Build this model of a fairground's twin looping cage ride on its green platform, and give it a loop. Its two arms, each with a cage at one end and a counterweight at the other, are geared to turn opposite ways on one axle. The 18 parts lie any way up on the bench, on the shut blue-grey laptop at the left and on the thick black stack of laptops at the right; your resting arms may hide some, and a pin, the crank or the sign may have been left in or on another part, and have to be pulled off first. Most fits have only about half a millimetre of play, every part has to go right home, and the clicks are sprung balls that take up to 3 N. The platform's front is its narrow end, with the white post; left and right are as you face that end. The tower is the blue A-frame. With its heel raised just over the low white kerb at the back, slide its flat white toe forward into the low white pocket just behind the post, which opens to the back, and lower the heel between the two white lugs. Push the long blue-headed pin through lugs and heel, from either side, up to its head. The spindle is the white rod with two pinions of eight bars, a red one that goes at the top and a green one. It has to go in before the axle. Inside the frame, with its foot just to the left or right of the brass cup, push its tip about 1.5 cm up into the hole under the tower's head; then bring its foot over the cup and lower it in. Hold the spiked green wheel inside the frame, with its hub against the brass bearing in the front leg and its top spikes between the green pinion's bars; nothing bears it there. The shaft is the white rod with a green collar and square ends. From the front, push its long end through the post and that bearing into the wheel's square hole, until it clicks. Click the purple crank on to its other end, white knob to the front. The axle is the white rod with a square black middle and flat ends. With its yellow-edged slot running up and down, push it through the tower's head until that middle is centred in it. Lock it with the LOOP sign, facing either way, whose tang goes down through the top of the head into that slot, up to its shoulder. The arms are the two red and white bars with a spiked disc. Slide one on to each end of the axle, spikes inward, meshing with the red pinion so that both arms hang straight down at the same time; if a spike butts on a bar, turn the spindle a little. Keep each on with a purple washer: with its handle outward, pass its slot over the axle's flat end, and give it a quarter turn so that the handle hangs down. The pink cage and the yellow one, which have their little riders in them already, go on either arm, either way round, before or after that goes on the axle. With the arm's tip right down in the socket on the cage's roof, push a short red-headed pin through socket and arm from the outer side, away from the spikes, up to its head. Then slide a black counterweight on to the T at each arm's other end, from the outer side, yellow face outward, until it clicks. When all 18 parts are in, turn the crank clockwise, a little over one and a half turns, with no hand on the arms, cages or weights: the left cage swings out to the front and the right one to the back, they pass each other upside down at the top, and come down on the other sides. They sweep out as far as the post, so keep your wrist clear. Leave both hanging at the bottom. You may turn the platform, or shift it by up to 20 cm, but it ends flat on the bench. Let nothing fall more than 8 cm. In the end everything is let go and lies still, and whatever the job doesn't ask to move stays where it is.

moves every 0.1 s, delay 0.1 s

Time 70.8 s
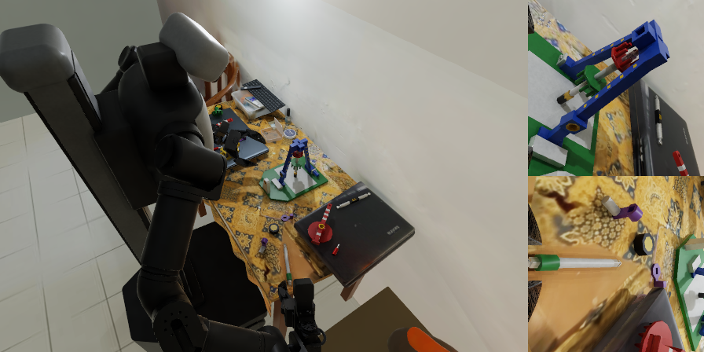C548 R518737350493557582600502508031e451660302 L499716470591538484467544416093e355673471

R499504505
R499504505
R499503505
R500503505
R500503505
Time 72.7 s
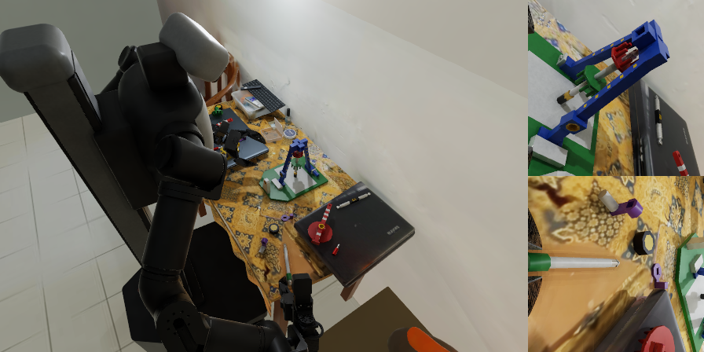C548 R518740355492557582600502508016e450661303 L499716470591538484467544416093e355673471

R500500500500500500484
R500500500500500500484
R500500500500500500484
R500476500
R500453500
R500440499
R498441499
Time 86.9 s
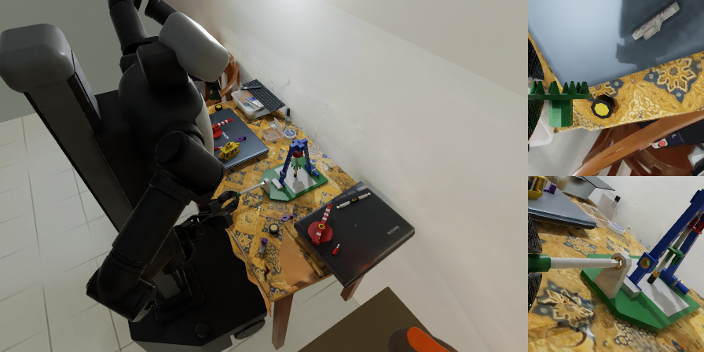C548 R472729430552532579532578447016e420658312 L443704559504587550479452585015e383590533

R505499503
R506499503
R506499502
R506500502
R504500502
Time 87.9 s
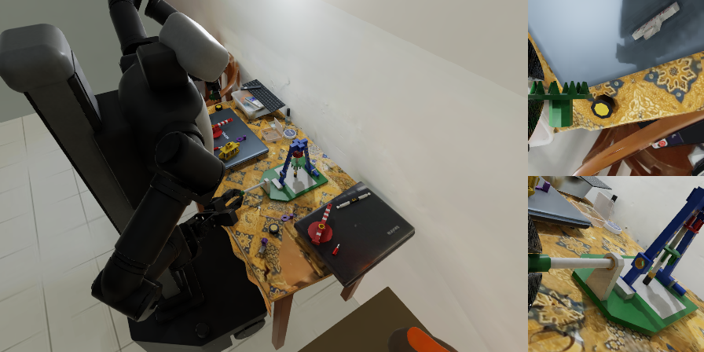C548 R475728432551532579532578447016e422660313 L443704559504587550479452585015e383590533

R506499503
R505499503
R505500503
R505500503
R505500503
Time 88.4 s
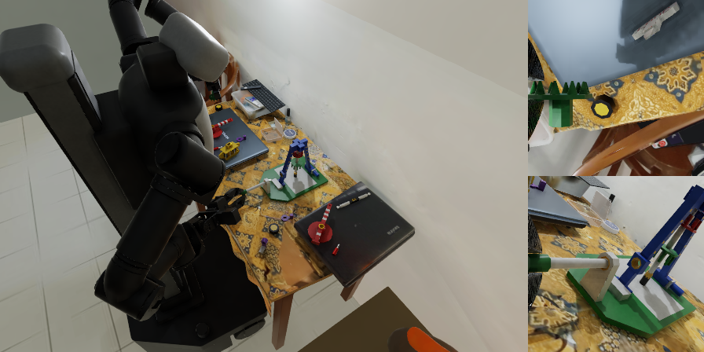C548 R478728434552532579533578447016e423662314 L443704559504587550479452585015e383590533

R505500503
R505500503
R505500502
R505500502
R505500503
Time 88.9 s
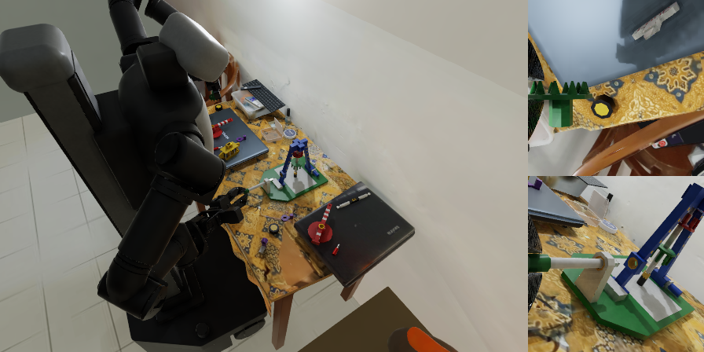C548 R480728435552532579533578447016e423663314 L443704559504587550479452585015e383590533

R505499503
R505499503
R505500503
R505500503
R505500503
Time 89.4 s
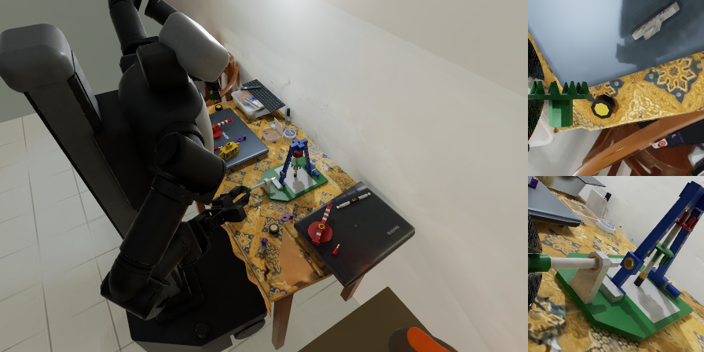C548 R482728436552532579533578447016e424664315 L443704559504587550479452585015e383590533

R504500502
R504500502
R504500502
R505500503
R505500503
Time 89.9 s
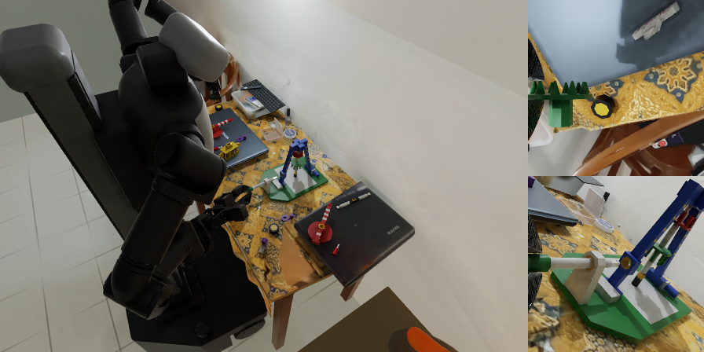C548 R484728437552532579533578447016e425665315 L443704559504587550479452585015e383590533

R505500503
R504500503
R504500503
R505500503
R505500503
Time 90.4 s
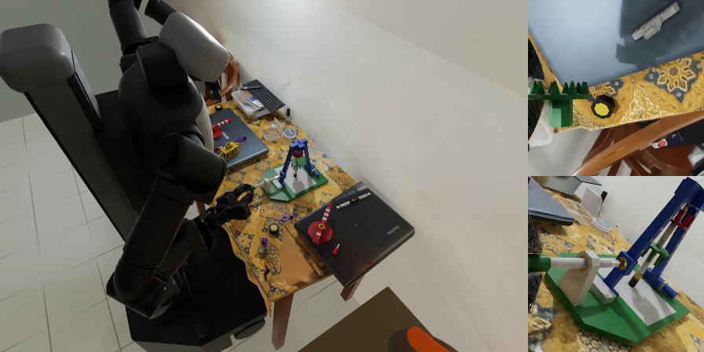C548 R486728438552532579533578447016e426666316 L443704559504587550479452585015e383590533

R504500503
R504500503
R504500503
R504500503
R505500503
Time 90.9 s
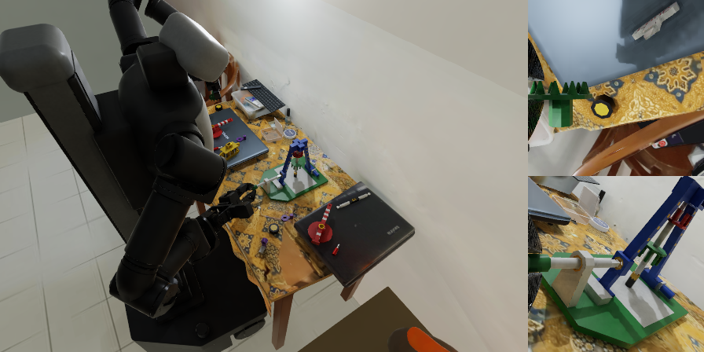C548 R488728440552532579533578447016e427668317 L443704559504587550479452585015e383590533

R505500503
R504500503
R504500503
R505500503
R505500503
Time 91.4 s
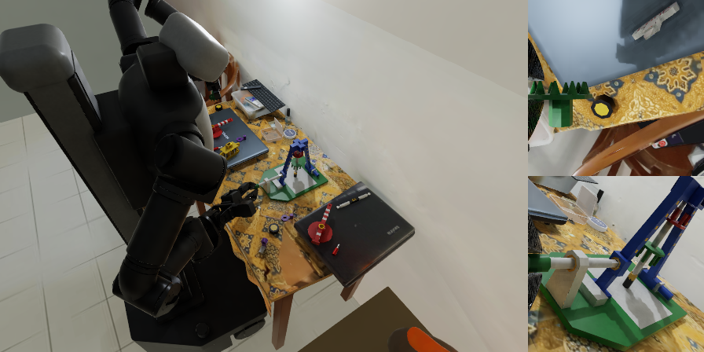C548 R490728441552532579533578447016e428669318 L443704559504587550479452585015e383590533

R505500503
R504500502
R502500501
hold
hold
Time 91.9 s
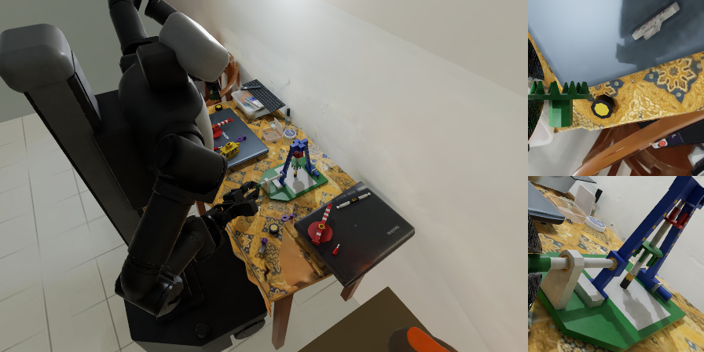C548 R491728442552532579533578447016e428670318 L443704559504587550479452585015e383592533

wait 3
L505502497498498498490e499504501
L519507487493491491490e496515504
L538511476487483483490e492529507
L552512469481477478490e492541509
L561509467477473477490e494548509
L563503468476472479490e499551508
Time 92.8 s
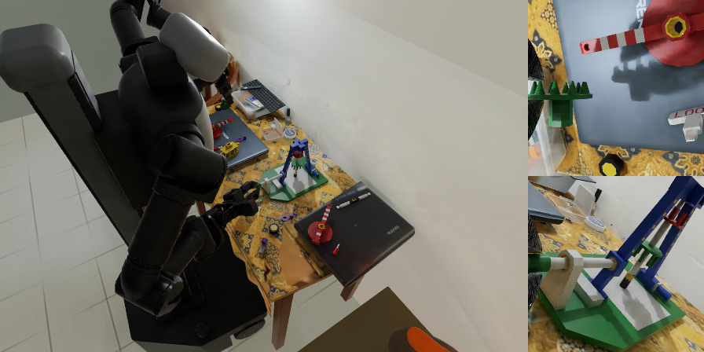C548 R491728442552532579532578447016e428670318 L459708548515593532447480582015e381602535

L559498471477475482490e502547505
L547496478481480486490e504538503
L530497487488488491490e503524501
L513499494495495497490e502510501
L503500498
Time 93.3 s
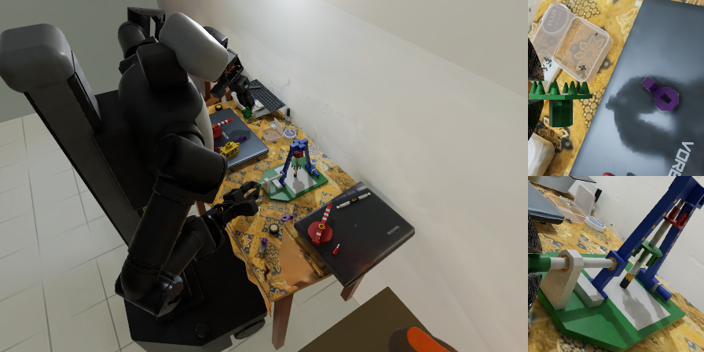C548 R491728442552532579532578447016e428670318 L482707537530595510421519559015e381620537

hold
hold
hold
L504502497498499499490e501503500
L512505491493495497490e503512500
L523510483487488495490e507524500
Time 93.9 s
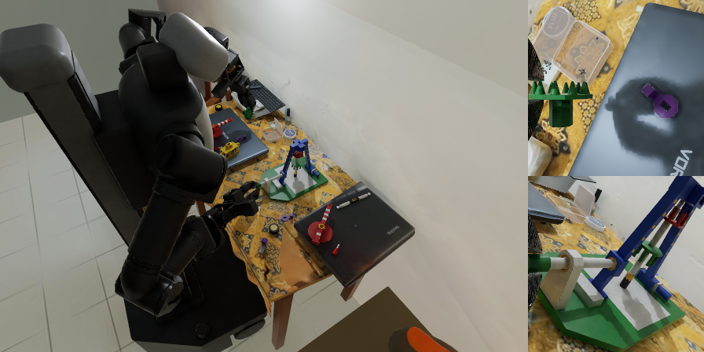C548 R491728442552532579532578447016e428670318 L484708536532595507420523555015e383624537

L533515476482483494490e512535499
L538519469476479494490e516544496
L542522463472476495490e520551492
L541527457470475499490e524554488
L538531448468475502490e528555483
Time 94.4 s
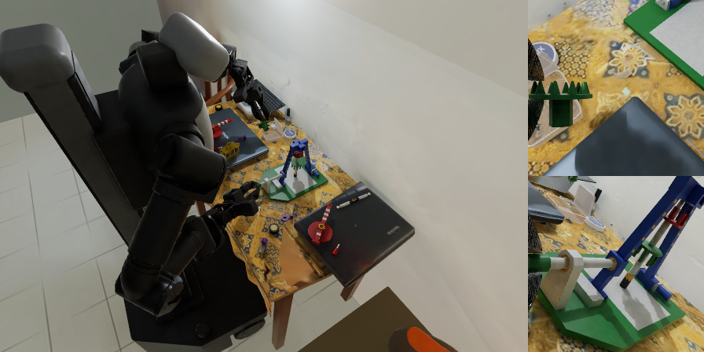C548 R491728442552532579532578447016e428670318 L503717520541589482410543505015e391644534

L534531441467477506490e530552478
L529530436468480509490e531549474
L523527433470483511490e530543472
L517521433473486511490e527535473
L512516440478490511490e523527475
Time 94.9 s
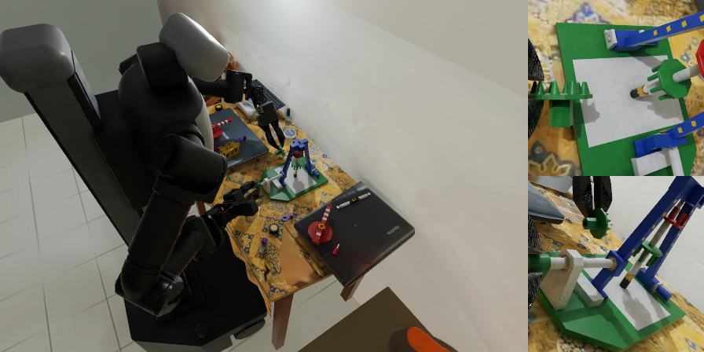C548 R491728442552532579532578447016e428670318 L516732489540577450412516454015e404666523

L508511452484494509490e519520480
L505505469490497505490e512512487
L502501488496499502490e504504495
L500500498
hold
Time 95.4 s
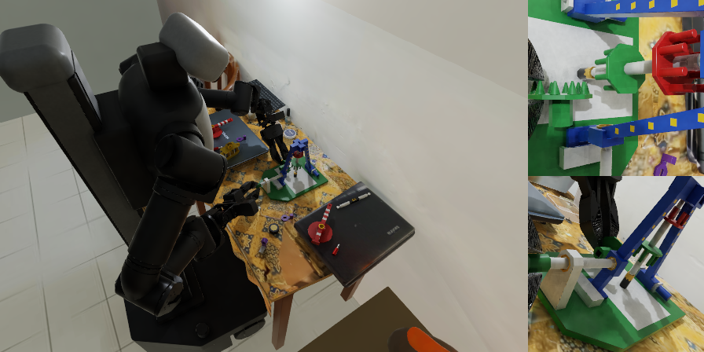C548 R491728442552532579532578447016e428670318 L518734476536572441415500448015e410673517

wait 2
L501500498
L502501497
L502501496
L502502497
L503502497
L503502496
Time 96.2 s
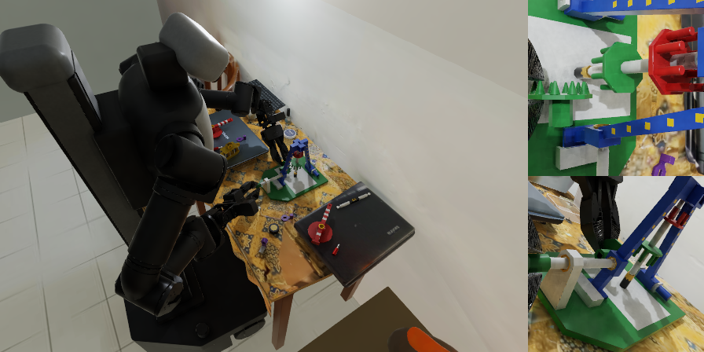C548 R491728442552532579532578447016e428670318 L519735474536572441415500448015e411673516

L503501496
L502501497
L503502497
L503502497
L502502496
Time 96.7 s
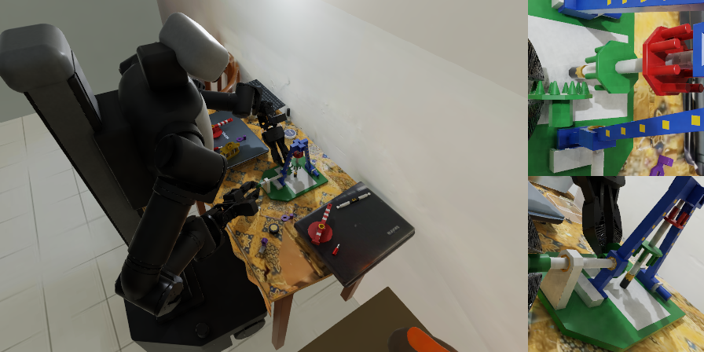C548 R491728442552532579532578447016e428670318 L520736472536572441415500448015e412674515

L502501497
L502501497
L503501497
L503500497
L503500497
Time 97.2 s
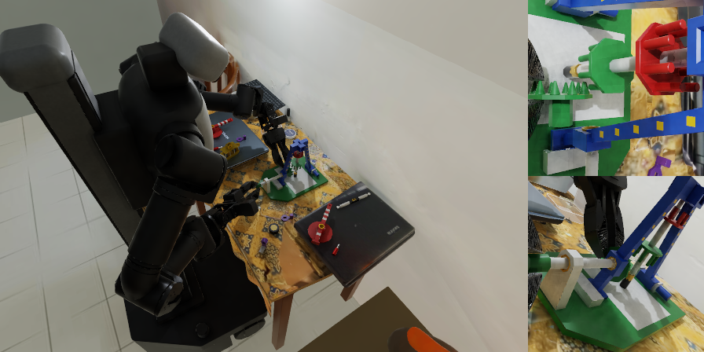C548 R491728442552532579532578447016e428670318 L521736471536572441415500448015e413674515

L503500497
L503500496
L503501496
L503500496
L502500497
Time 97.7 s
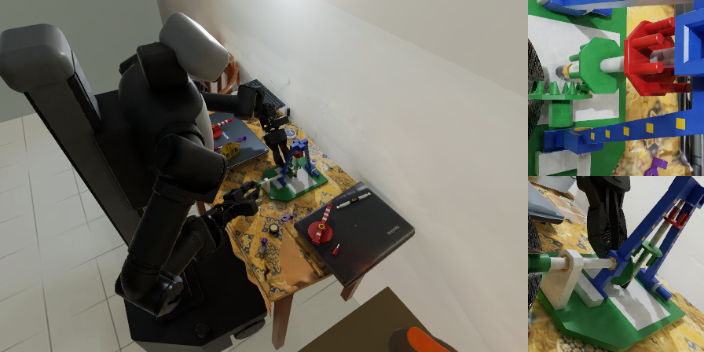C548 R491728442552532579532578447016e428670318 L522736469536572441415500448015e414675514

L503500497
L503500496
L503500496
L502500496
L503500496
